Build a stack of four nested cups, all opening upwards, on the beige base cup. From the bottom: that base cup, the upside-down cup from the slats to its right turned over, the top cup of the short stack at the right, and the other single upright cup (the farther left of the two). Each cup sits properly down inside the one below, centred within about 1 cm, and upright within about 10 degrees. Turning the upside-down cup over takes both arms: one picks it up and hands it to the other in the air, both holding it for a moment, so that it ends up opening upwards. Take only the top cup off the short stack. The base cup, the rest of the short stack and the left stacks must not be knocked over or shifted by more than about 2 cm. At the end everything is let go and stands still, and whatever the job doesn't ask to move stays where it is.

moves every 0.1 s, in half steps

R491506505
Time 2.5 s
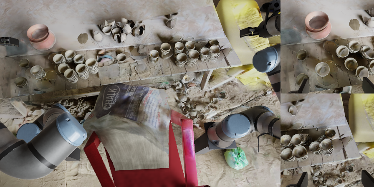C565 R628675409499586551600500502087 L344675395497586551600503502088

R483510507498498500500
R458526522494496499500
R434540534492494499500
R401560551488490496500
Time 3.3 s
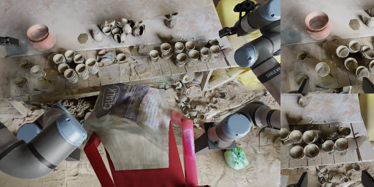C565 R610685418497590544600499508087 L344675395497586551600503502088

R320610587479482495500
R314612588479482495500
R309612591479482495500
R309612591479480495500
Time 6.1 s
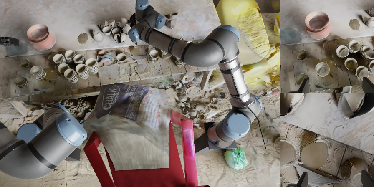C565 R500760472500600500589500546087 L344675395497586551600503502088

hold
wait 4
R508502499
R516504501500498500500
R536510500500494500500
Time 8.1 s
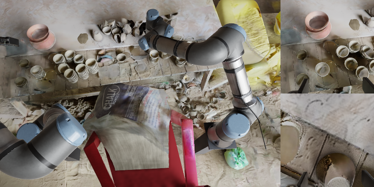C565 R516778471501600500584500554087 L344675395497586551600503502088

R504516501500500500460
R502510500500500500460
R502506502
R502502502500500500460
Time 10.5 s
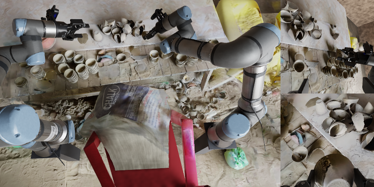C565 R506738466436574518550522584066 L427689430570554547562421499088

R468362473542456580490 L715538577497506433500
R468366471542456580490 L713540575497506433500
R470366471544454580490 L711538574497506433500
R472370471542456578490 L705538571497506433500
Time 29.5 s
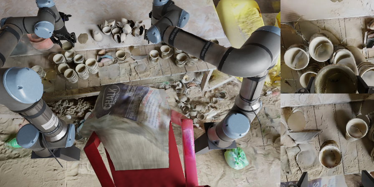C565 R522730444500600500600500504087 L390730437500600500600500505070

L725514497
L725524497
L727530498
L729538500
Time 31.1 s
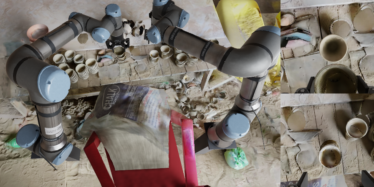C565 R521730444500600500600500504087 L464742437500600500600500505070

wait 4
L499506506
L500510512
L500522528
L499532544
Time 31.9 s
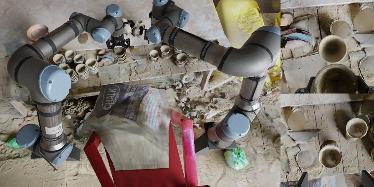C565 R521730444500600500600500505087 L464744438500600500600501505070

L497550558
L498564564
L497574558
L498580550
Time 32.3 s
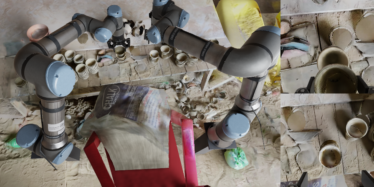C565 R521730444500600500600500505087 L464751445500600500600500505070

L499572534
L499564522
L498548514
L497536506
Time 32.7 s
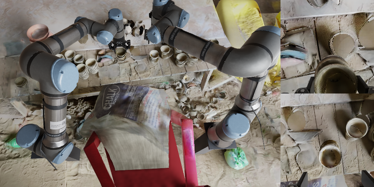C565 R521730444500600500600500505087 L464758448500600500600500505070

L497524504500500500519
L498516502500500500519
L498510502500500500519
L498506502500500500519
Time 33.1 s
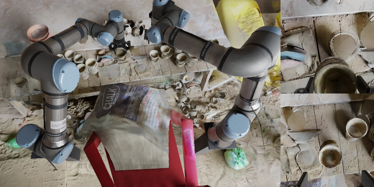C565 R522730444500600500600500505087 L464761448500600500600500505080

L498494502500500500516
L498484500
L498460498
L499434494
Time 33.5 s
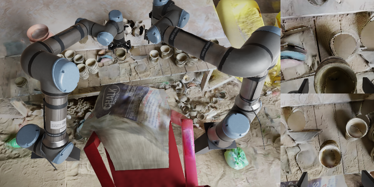C565 R522730444500600500600500505087 L464760448499600500600501505088

L501396482
L501370470
L503364458
L504366450
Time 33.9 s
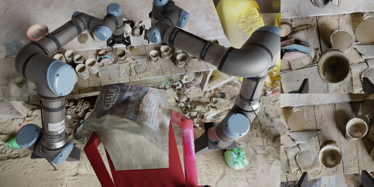C565 R522730444500600500600500505087 L464749446499600500600501505088

L503390456
L502412462
L500440474
L501462484
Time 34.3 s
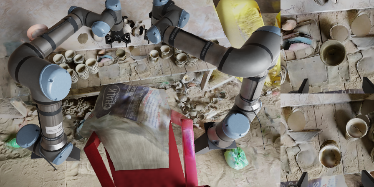C565 R522730444500600500600500505087 L464736441499600500600501505088

L501478492
L501486496
L500490498
L500492500
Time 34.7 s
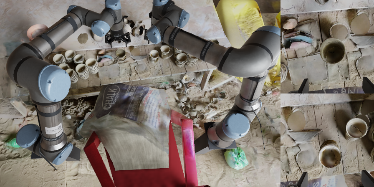C565 R522730444500600500600500505087 L464734440499600500600501505088

L500494500
L500496500
hold
hold
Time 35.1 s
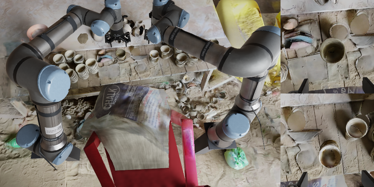C565 R522730444500600500600500505087 L464733440500600500600500505088

hold
hold
hold
hold
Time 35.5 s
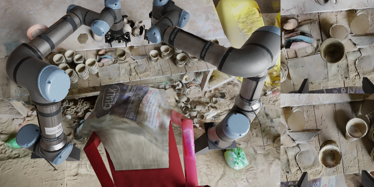C565 R522730444500600500600500505087 L464733440500600500600500505088

hold
hold
hold
hold
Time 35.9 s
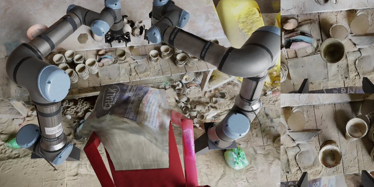C565 R522730444500600500600500505087 L464733440500600500600500505088

hold
hold
hold
hold
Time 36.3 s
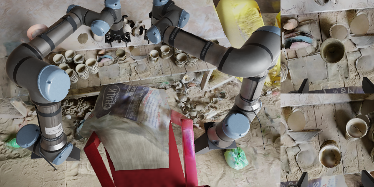C565 R522730444500600500600500505087 L464733440500600500600500505088

done
